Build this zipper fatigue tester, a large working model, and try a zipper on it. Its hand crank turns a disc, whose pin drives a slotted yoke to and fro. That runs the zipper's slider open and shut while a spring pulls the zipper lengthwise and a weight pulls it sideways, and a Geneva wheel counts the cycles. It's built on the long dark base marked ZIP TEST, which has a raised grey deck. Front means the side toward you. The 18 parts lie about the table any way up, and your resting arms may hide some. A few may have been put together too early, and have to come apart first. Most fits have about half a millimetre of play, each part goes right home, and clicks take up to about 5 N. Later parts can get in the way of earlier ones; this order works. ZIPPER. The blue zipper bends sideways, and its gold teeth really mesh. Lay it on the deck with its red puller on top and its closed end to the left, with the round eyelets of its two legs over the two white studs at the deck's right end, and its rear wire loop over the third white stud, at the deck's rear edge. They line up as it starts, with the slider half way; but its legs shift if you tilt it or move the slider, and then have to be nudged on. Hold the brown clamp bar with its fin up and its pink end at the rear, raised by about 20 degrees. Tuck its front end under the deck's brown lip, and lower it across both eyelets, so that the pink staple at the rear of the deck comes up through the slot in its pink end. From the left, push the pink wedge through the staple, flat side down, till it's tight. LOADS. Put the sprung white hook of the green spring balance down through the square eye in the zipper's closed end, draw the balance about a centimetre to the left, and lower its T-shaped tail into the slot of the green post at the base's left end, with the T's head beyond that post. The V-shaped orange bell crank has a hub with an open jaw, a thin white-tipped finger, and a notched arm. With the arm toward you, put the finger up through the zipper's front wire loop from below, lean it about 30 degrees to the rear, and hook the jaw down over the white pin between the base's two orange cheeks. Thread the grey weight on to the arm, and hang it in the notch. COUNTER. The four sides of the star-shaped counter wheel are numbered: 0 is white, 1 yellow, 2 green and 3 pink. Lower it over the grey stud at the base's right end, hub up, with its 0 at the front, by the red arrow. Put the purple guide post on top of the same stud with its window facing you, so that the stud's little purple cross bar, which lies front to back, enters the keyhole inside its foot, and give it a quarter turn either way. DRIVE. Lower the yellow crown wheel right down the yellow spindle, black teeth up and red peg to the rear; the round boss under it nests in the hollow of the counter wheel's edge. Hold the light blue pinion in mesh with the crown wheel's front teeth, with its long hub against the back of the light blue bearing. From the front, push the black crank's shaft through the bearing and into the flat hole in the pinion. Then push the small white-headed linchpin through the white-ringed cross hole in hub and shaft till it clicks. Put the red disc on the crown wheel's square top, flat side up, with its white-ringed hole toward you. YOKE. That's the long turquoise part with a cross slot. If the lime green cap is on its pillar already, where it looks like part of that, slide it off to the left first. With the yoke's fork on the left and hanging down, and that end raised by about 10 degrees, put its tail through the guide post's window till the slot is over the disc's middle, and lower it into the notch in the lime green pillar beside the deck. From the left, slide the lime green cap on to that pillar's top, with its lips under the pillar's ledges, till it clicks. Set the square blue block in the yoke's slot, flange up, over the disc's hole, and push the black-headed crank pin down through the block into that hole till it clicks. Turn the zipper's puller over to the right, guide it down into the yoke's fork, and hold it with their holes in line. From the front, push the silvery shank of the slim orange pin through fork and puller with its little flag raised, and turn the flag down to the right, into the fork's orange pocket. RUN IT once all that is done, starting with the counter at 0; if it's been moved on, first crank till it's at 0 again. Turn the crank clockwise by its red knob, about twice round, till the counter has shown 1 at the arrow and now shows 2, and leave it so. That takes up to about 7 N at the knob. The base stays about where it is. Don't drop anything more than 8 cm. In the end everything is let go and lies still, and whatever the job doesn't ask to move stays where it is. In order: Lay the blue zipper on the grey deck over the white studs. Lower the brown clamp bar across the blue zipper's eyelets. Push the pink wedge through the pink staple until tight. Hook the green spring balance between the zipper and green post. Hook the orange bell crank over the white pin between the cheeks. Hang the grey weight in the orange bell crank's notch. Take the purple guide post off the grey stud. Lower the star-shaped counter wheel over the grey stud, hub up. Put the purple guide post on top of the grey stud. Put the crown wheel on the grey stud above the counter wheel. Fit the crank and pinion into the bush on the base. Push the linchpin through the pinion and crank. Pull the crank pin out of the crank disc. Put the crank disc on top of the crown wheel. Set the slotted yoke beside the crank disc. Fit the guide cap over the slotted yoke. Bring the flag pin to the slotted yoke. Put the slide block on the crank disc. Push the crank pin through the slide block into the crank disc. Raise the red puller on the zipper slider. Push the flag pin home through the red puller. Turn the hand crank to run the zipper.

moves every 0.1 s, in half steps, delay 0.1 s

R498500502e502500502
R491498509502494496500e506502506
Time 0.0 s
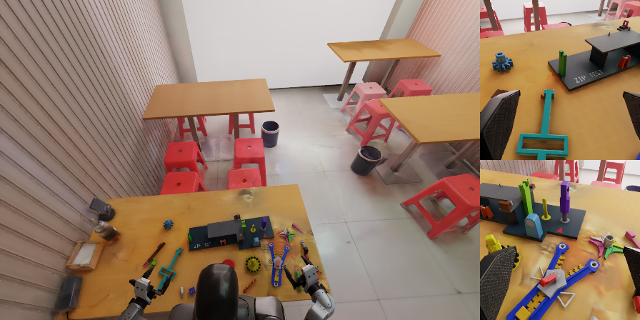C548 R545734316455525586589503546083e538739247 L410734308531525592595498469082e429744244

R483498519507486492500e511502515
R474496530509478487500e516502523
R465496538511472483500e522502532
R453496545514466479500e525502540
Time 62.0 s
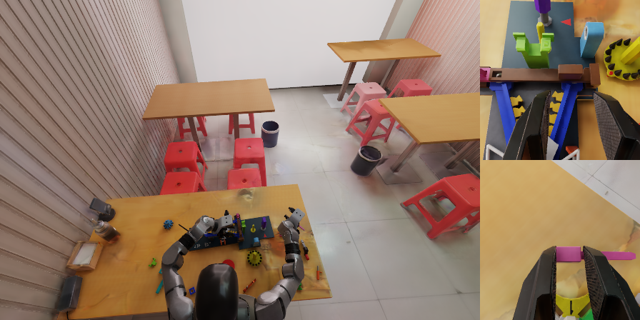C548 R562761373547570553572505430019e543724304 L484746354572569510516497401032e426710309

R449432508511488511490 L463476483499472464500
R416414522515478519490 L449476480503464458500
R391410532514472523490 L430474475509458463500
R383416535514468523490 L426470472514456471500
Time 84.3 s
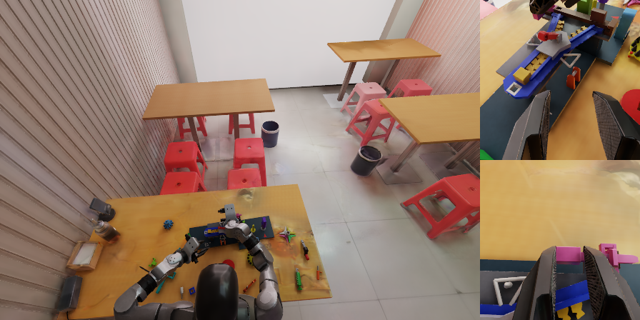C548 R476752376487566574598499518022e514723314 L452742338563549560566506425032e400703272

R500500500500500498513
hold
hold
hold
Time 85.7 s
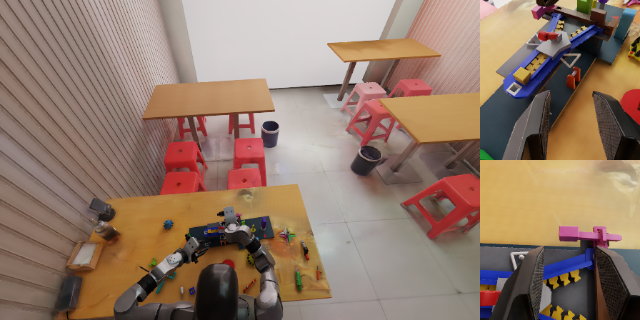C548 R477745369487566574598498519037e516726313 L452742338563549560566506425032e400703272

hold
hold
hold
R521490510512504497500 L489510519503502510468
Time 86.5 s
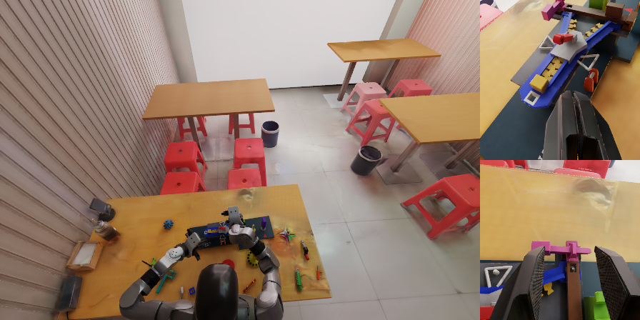C548 R485740374493552585598490514037e522727312 L451744347560552561563517424000e402709279

R550398558575480461500 L447506626507484539500
R527402536570470455500 L459490617504480526500
R508406521566462451500 L468478610503478518500
R490422501556456446500 L485476593495478508500
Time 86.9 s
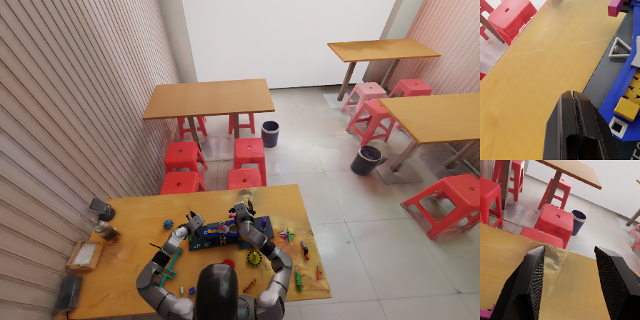C548 R495725384489514598590460515037e534721311 L445743369545558568564532430000e409713294

R479432488550454442500 L498478580490478499500
R470454474543450439500 L518494557481482489500
R466470465539450437500 L533508541475486482500
R467496455531448432500 L557530512464492475500
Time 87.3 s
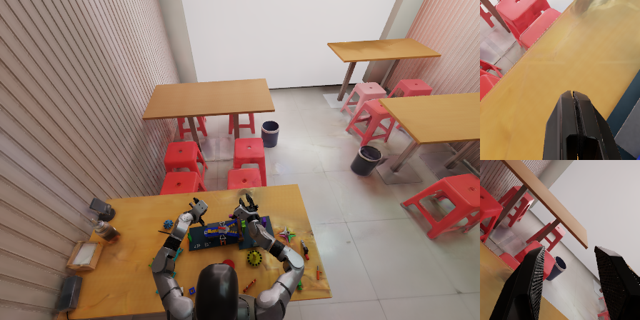C548 R494715383463495593565427522037e543715308 L448740382540562568571525435000e421711306

R470512450527448432500 L579546494456498471500
R480534440519448429500 L588550472456504471500
R487548437515450427500 L581548464460508475500
R505566434509452426500 L561532466471508482500
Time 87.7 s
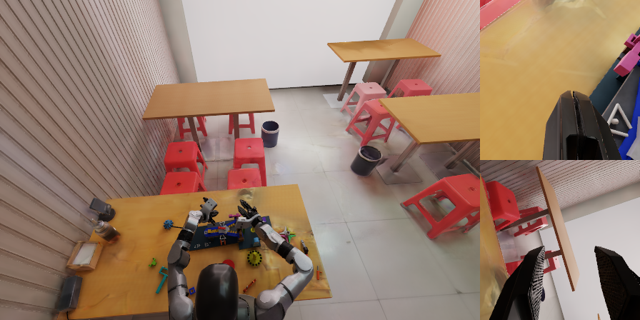C548 R490718373435505576521405525037e549708304 L463750380551569551573495432000e433711312

R515578429503452426500e522482474 L550520476481508489500
R538590425497452426500e522482472 L525504488492504495500
R554592424498454424500 L514496495
R574590421493456425500 L508490501
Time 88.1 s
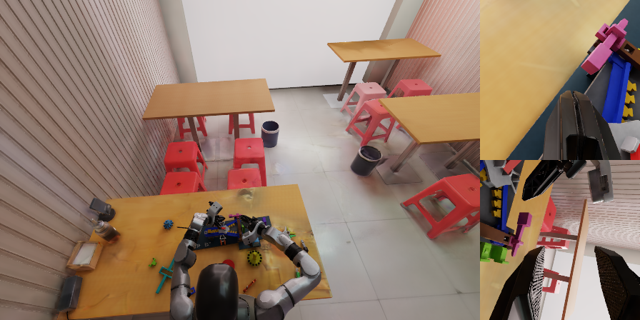C548 R493732360423536553471407522037e553704299 L470755376558571541571481432000e438712313

R588594418485460427500 L504492502
R602586417481464432500 L504490502
R610580416479466436500 L506490502
R618568417475468438500 L506492502
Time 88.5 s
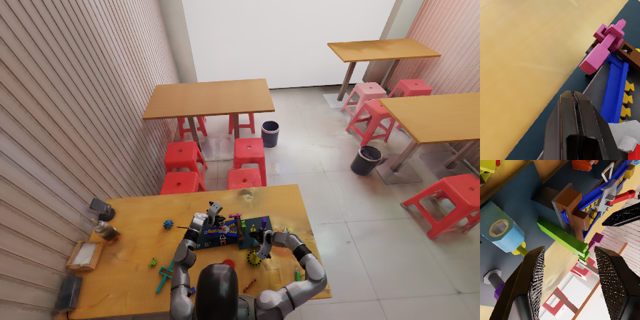C548 R507746345436570530430430515037e556699295 L470754376558571540571481432000e438712313

R625560415472472440500 L504494502
R631546413470476444500
R635538412468478445500
R637526410464480449500
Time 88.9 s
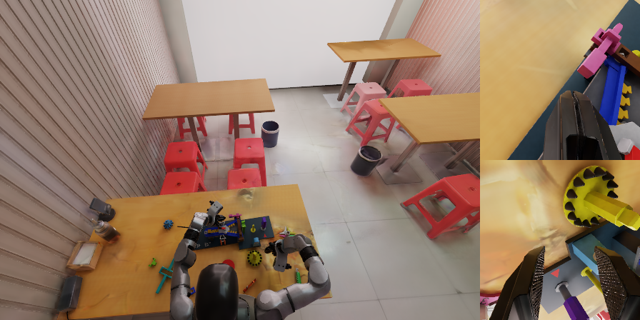C548 R527756330461592507409460508037e557696292 L470754376558571541570482431000e438711313

R639518406460484449500
R629514411461490455500
R618512418461492459500
R586518448472498470500
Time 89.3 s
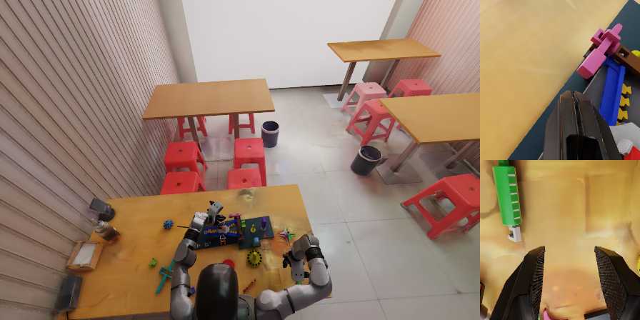C548 R548759316487598483401487502037e558695291 L470753376558571541570482431000e438711313

R558520472482500479500
R531514490491504489500
R523506494494504494500
R516502495498506496500
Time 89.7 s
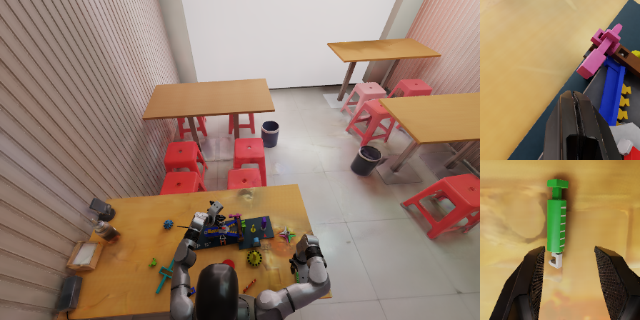C548 R555762311497596473400497500037e557697292 L470753376558571541570482431000e438711313

R512500495498504496500
R510500495
R512500495
R508500495
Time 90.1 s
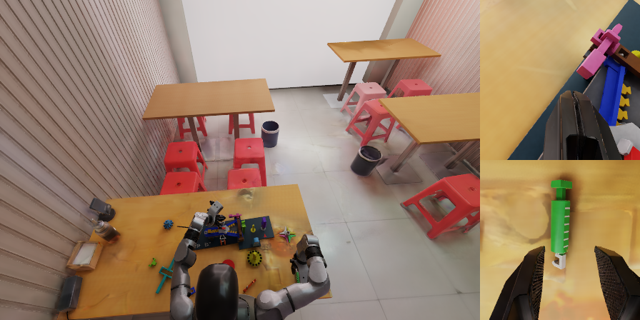C548 R556762311498596473400498500037e557697292 L470753376558571541570482431000e438711313

R506500496
hold
hold
hold
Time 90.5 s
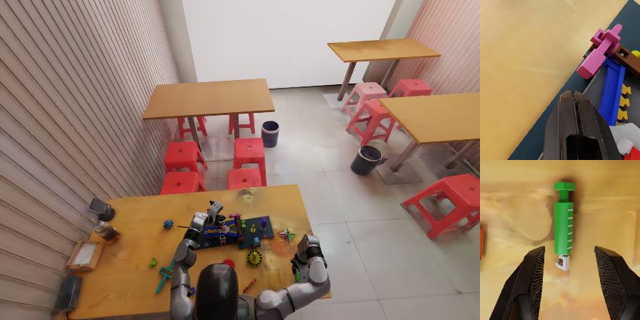C548 R557762311498596472400499501037e557697292 L471753376558571541570482431000e438711313

hold
L504500500
L508500501
L508500503
L508498503
L508498503
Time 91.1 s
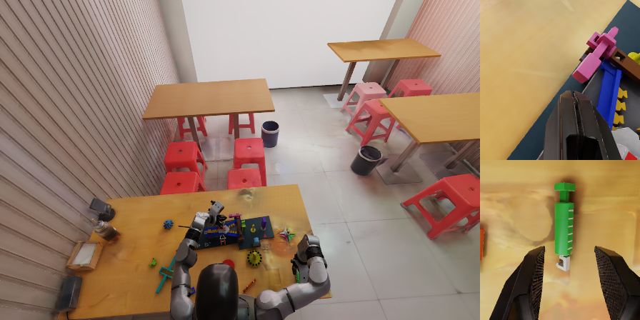C548 R557762311499596472400499501037e557697292 L472753376558570540570482431000e439711314

L508500501
L508500501500502498500
L508500499
L508498499
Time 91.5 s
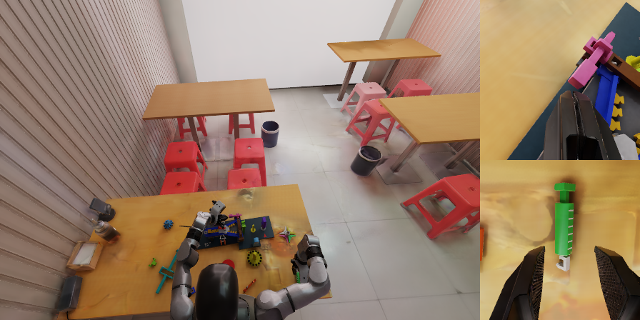C548 R557762311499596472400499501037e557697292 L474753377558570541570482431000e441711314

L510496497
L512496497498504496500
L514494497498504496500
L514494497500504496500
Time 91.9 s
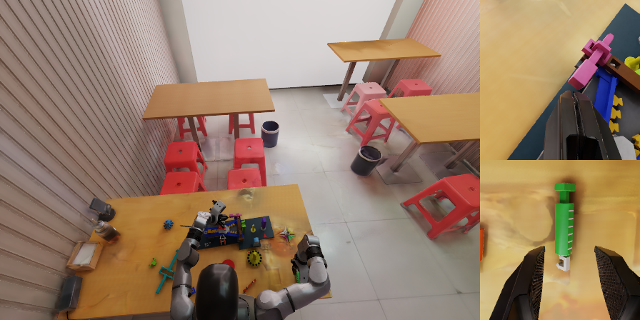C548 R557762311499596472400499502037e557697292 L474753377559570540570481431000e441711314

L519496493502506496500
L523494494502508496500
L525494494500508494500
L525492494500506494500
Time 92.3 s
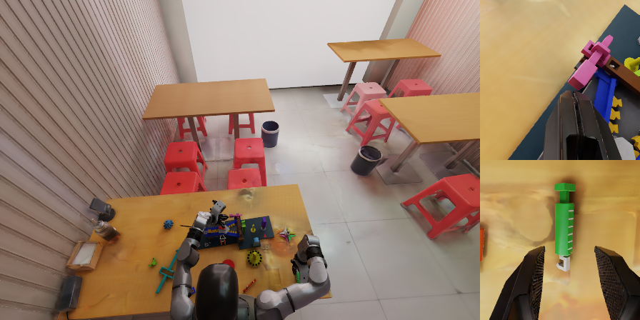C548 R557762311499596472400499502037e557697292 L474753377559570541570482431000e441711314

L527492494500508494500
L531490492501510492500
L533490492501510492500
L535488491503510492500
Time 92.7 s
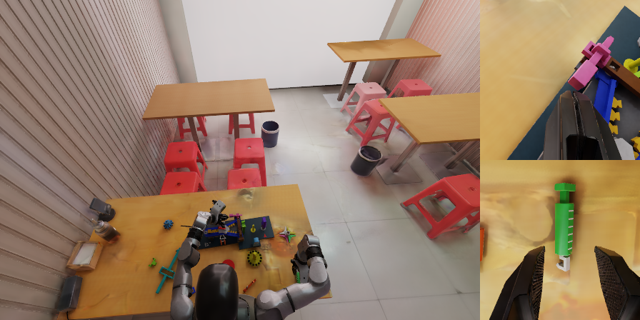C548 R557762311499596472400499502037e557697292 L474753377559570541570481431000e442710314

L539486491503512492500
L541486489503512492500
L543486489501512490500
L547484489503514488500
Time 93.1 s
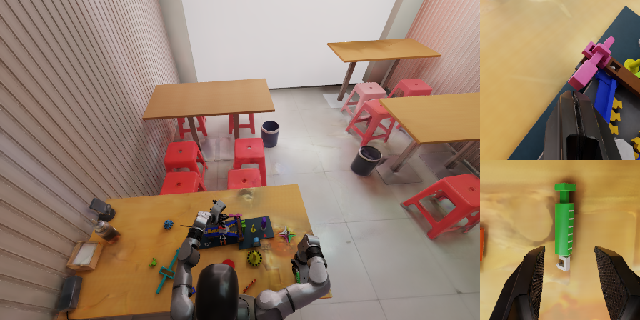C548 R557762311499596472400499502037e557697292 L474753377558570541570481431000e442710314

L500500500500500500500
hold
L506500498
L506500498
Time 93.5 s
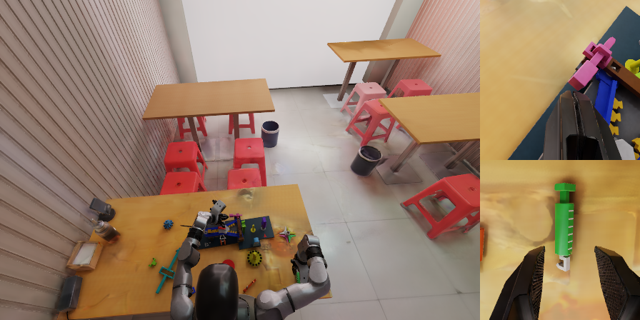C548 R557762311499596472400499502037e557697292 L474753377558570541571482432000e442710314

L506500496
L506498496
L508498497
L508500497
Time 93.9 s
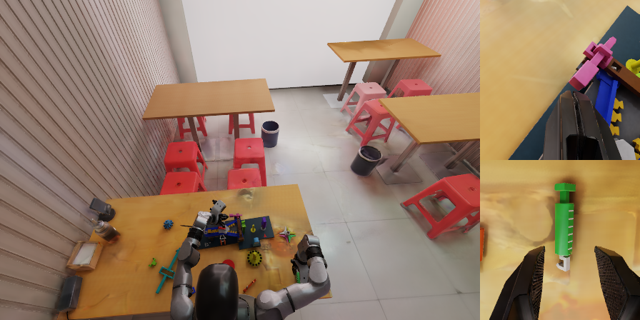C548 R557762311499596472400499502037e557697292 L474753377558570541571482432000e442710314

L506500496
R502512498500502498494 L496500496
R504526494498502496494 L484502495
R501538492 L476504494
R494544494 L466506495
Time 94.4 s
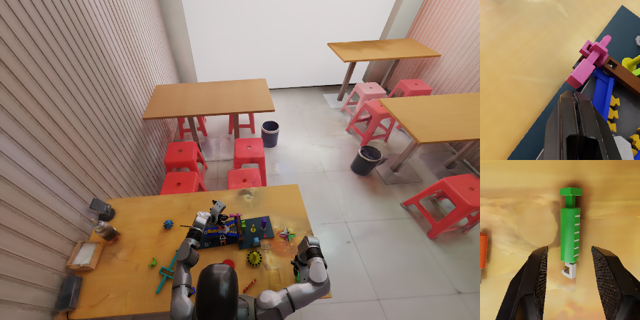C548 R558765309500596471400501503032e557698292 L474752376560569540569481430000e440711314

R494542494 L458508497
R496538496 L458508497
R498524500 L468506498
R498512502 L478506500
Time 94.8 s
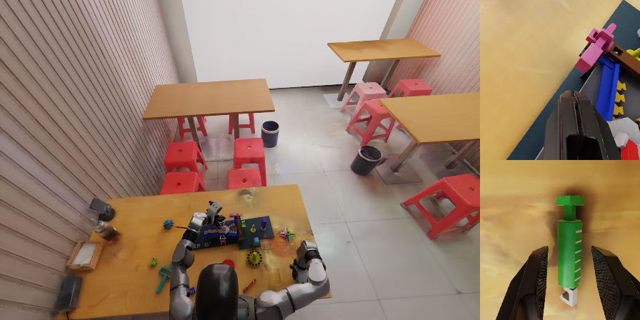C548 R558771308500596471400501503032e558701292 L470753375561569540568481429000e436712313

R498504502 L484506503
L484508503498494504500
R498502502502500502476 L484506503498494504500
R498502500500500500476 L486506503
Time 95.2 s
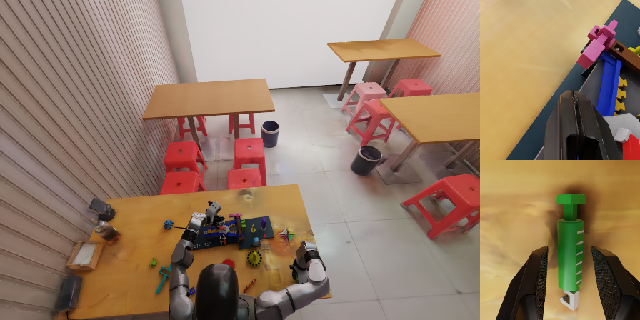C548 R558772308500596471400501503026e558701292 L469753375561569539568481429000e435712313

R500500500500500500488 L488504503
R498500500500500500491 L490504503
R498500500500498500491 L492502503
R500500502500500500491 L494500502
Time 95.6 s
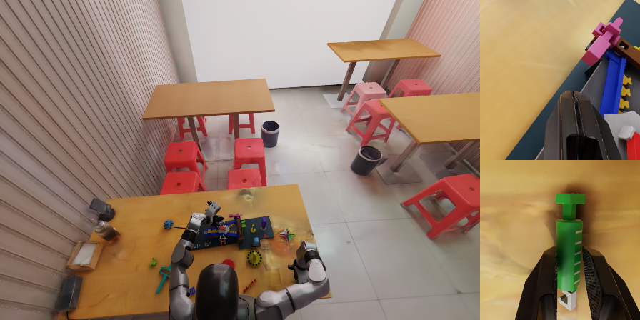C548 R558772308500596471400501503017e558701292 L468753375559570540569481431000e435712313

R500494502
R500486500
R498470500
R498456498
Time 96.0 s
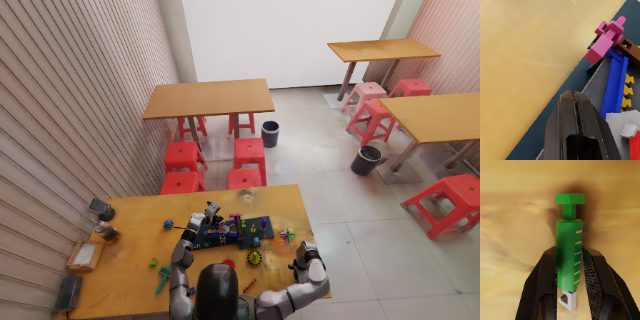C548 R558771308501596472400502503017e558700292 L468754375559570540570481431000e435712313

R496458500
R494464498
R494478498
R496488500
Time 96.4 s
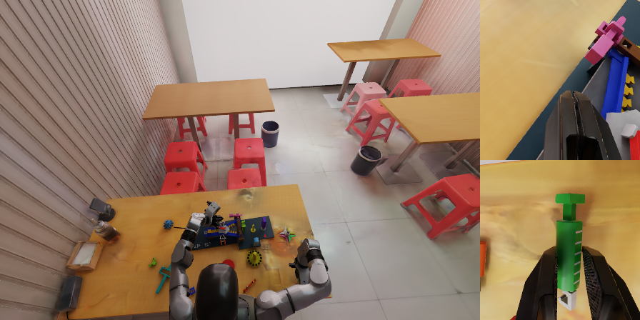C548 R558765308501596472400502503017e558697291 L467753375559570540570481431000e435712313

R496496502
R496496502
R498496502
R496498504
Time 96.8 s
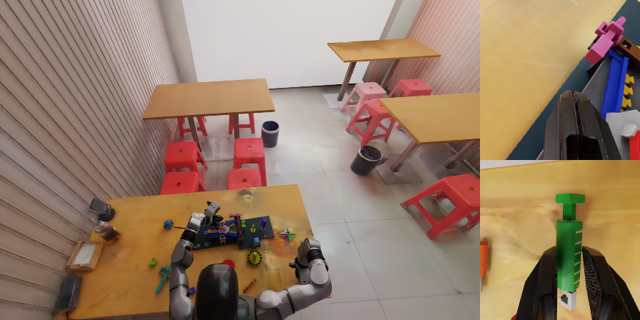C548 R558764308501596471400502503017e558697290 L467753375559570540570481431000e435712313

R498498502
hold
hold
hold
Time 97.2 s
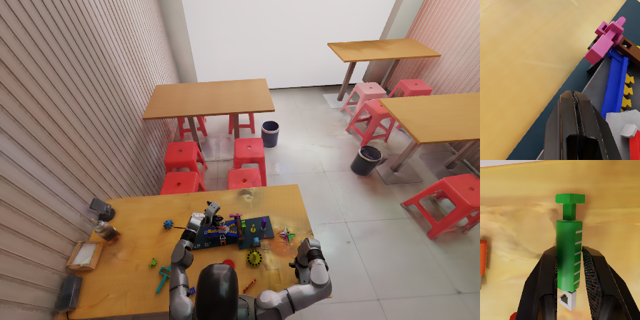C548 R558764308500596471400501503017e558697290 L467753375559570540570481431000e434712312

hold
R474502494503496510490 L474488498503500492500
R449502488505494520490 L446476496505500484500
R400502497507490541490 L409474485510498477500
R365500508510486555490 L392478474512496471500
R348492519512486561490 L383476459514496473500
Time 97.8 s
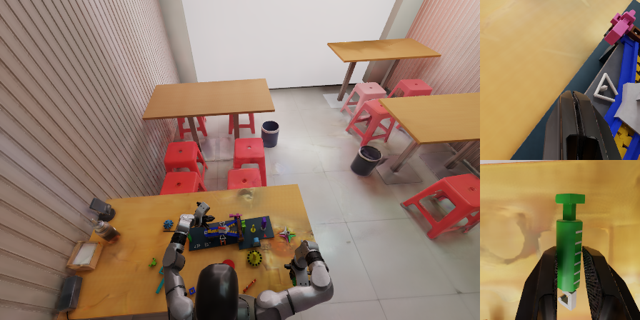C548 R547764307487596474401486499017e558696289 L453751374562565544570478432000e426712308

R344484525514488561490 L389472452518500477500
R347472529516494561490 L390468442519500483500
R349464533516498561490 L390468436521500488500
R353452537516502561490 L395464426521502493500
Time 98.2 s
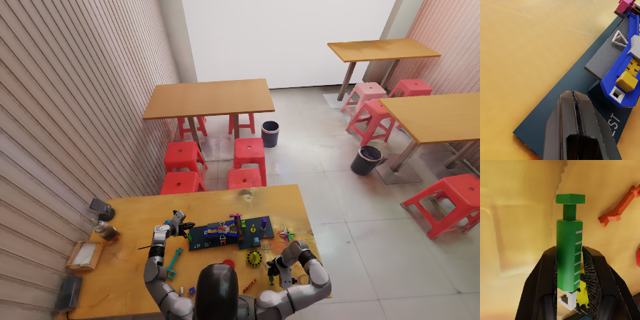C548 R521761311455587479412453490017e558698291 L430748364567555551570477433000e411714296

R355444541513506563490 L398462420520504497500
R360432546514512561490 L410462417520504503500
R366424550512516561490e488542521 L420466420518504507500
R374416555508522561490e486546521 L444478440516504507500
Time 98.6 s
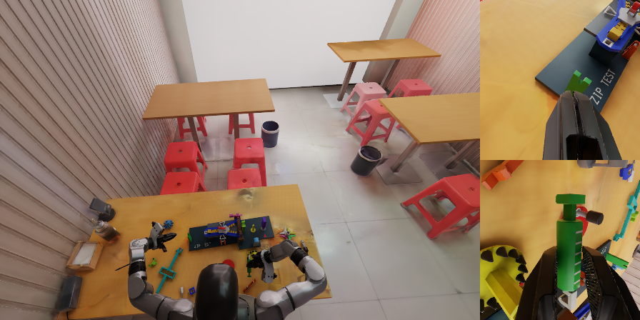C548 R497753318427567488434426489017e556703295 L411744348567552554569484430000e403712284

R381406565506526561490 L465490459514504503500
R390398576504532558490 L477496480508500501500
R396400577498534558490 L483494491
R403402585490542557490 L488494497
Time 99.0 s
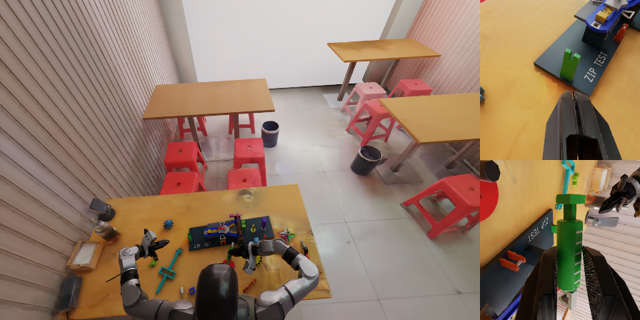C548 R476739328407538502462407496017e552711300 L407743342568550553566490426000e401711279

R409402592482544555490 L490496497
R419418598474548548490 L490498499
R427434599467548542490e427550535 L488498499
R435462591462548529490e424546528 L492498499
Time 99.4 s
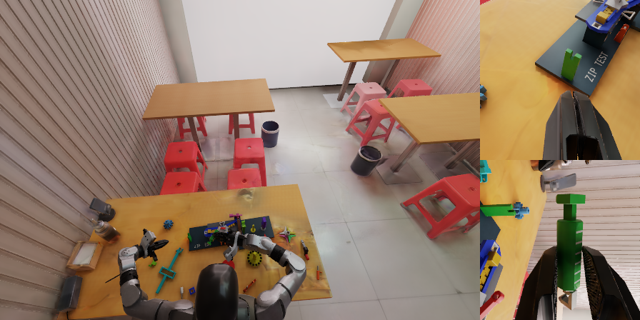C548 R459726343403510523493401514018e542719307 L406742342567550554567490426000e401711279

R440478584458546521490 L496500498
R445506572457544509490
R444522558456542503490
R449542538454538493490
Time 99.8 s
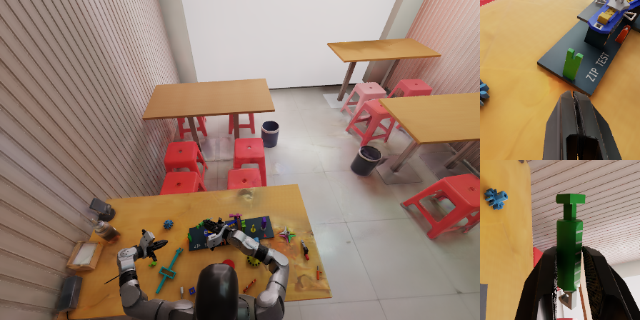C548 R447725355412509546511408539018e528725311 L405742341567550555568490427000e401711278

R448554522455534485490
R457566507458532475490
R462574493460532469490
R477576484467530463490
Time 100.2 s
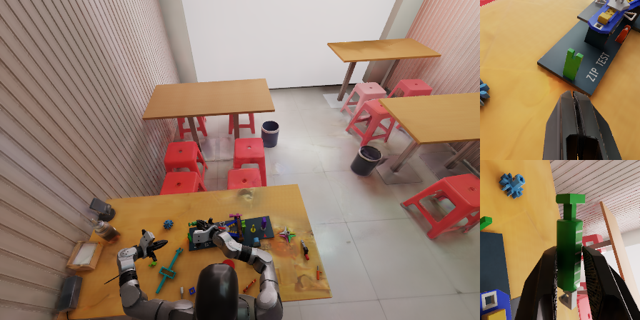C548 R438735358425532557512421560018e512725313 L405742341567550555568490427000e401711278

R488572477471528460490
R499552486480520466490
R502534494488514475490
R502524500497506488490
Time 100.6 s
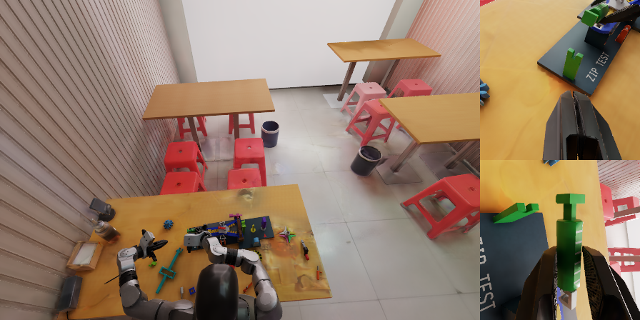C548 R436747354443557559507431572018e501723312 L405742341567550555568490427000e401711278

R494522498
R490508495
R486494495504496502490
R486488495506496502490
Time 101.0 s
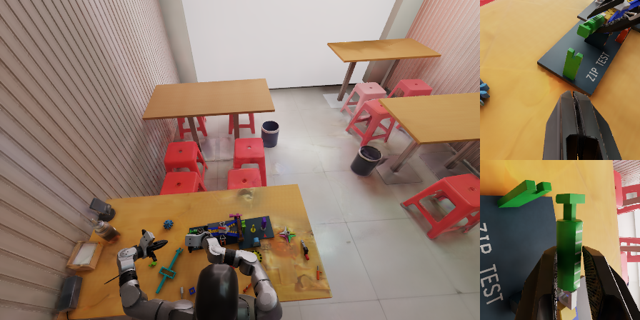C548 R438752355448561559506433574018e499723311 L405742341567550555568490427000e401711278

R486486495504496502490
R486486495504496502490
R486486493504496502490
R488488495
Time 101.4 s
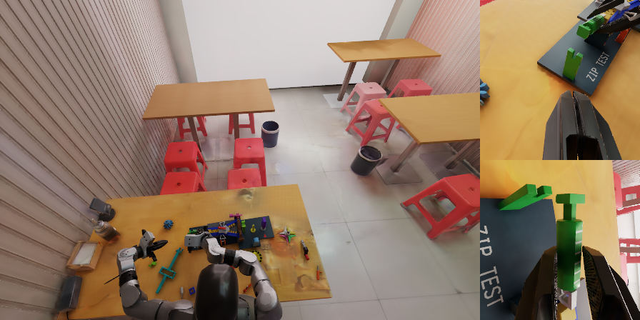C548 R437752355447561559506433574018e499723311 L405742341567550555568490427000e401711278

R494490498
R498494502
hold
hold
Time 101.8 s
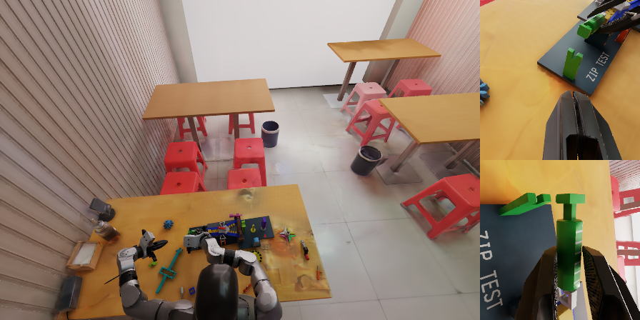C548 R436751354446560559505432573018e499723311 L405742341567550555568490427000e401711278

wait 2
R500502500
R500506498500500498490
R500508496
R502510496498502498490
R502510498
R502508498
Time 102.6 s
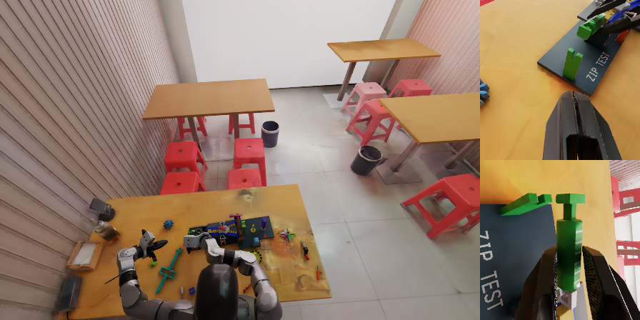C548 R436751354447560560505432573018e498723311 L405742341567550555568490427000e401711278

R504506500
R502504498
R502506498
R502508498
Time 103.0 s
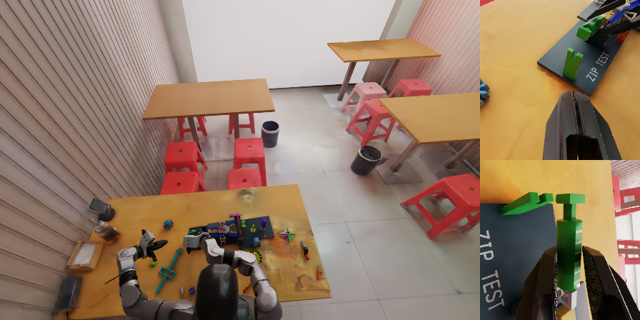C548 R436752354447560560505432573018e498723311 L405742341567550555568490427000e401711278

R500508498
R500508500
R500508500
R500508498
